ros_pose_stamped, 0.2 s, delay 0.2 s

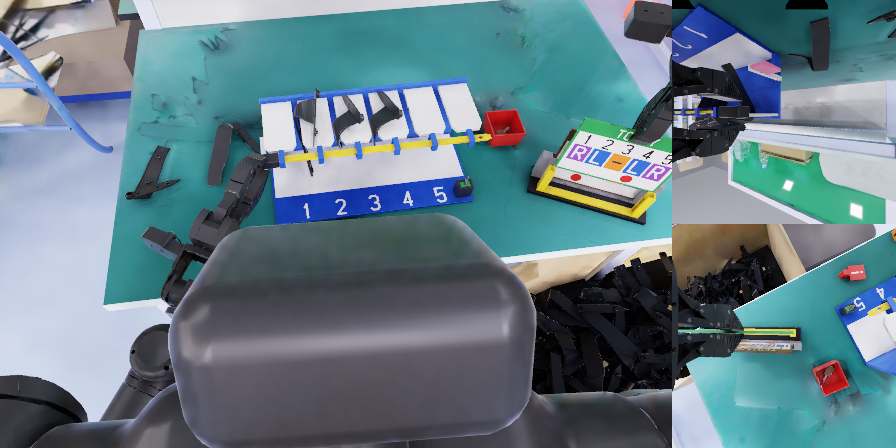R 470 -539 193, -3 1 -100, 91 -41 -4, 4. L 489 104 142, 90 -43 0, -1 0 100, 35. Camera 5 4 775, 50 -4 -87, -7 -100 0
right_pose: {position: {x: 0.4696, y: -0.5388, z: 0.1933}, orientation: {x: -0.839, y: -0.544, z: 0.010, w: 0.015}}
right_gripper: {position: 0.0041}
left_pose: {position: {x: 0.4886, y: 0.1041, z: 0.1417}, orientation: {x: 0.599, y: 0.374, z: 0.379, w: 0.598}}
left_gripper: {position: 0.0352}

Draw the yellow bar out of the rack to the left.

right_pose: {position: {x: 0.4692, y: -0.5410, z: 0.1841}, orientation: {x: -0.839, y: -0.543, z: 0.014, w: 0.023}}
right_gripper: {position: 0.0000}
left_pose: {position: {x: 0.4885, y: 0.1041, z: 0.1417}, orientation: {x: 0.599, y: 0.374, z: 0.379, w: 0.598}}
left_gripper: {position: 0.0362}
